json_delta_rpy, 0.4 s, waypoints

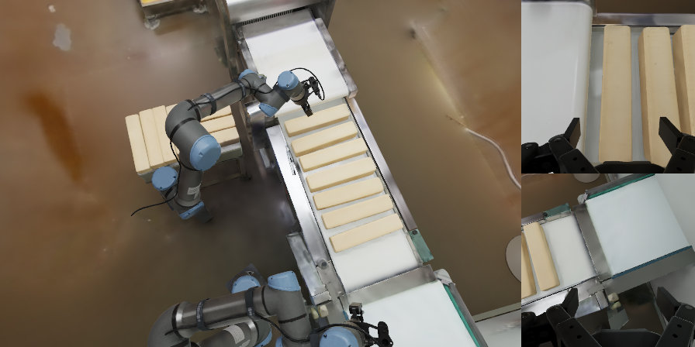R 235 -596 503, 34 -32 -88, -65 -76 2, 88. L 748 182 226, 42 -13 -90, -31 -95 0, 88. Camera 107 -262 1493, 19 24 -95, 78 -62 0

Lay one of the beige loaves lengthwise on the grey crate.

{"right": {"position": {"x": 0.0, "y": 0.1, "z": 0.5}, "rotation": {"roll": 0.0, "pitch": 0.0, "yaw": 0.1}}, "left": {"position": {"x": 85.1, "y": -40.1, "z": -128.6}, "rotation": {"roll": 0.2, "pitch": 0.3, "yaw": -2.8}}}
